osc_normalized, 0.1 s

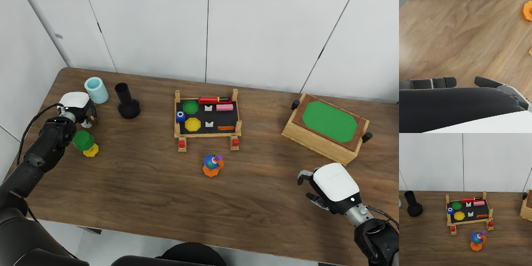R 307 -277 96, 3 36 -93, 74 62 26, 27, tips -55 130 170, -52 174 165, -39 119 98, -57 126 97, -77 128 95. L 492 435 16, 0 -26 -97, 100 0 0, 18, tips 55 135 169, 51 174 162, 41 124 102, 57 127 101, 77 129 98. Camera 37 -9 846, 48 6 -88, 13 -99 0

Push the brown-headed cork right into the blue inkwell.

[0.018, 0.065, 0.021, 0.051, -0.040, 0.002, 0.18, -0.003, -0.009, 0.002, -0.002, 0.008, 0.002, 0.000, 0.000, 0.000, 0.000, 0.000, 0.000, 0.000, 0.000, 0.000, -0.012, -0.031, 0.064, -0.027, 0.000, -0.023, 1.00, 0.000, 0.000, 0.000, 0.000, 0.000, 0.000, 0.000, 0.000, 0.000, 0.000, 0.000, 0.000, 0.000, 0.000, 0.000]
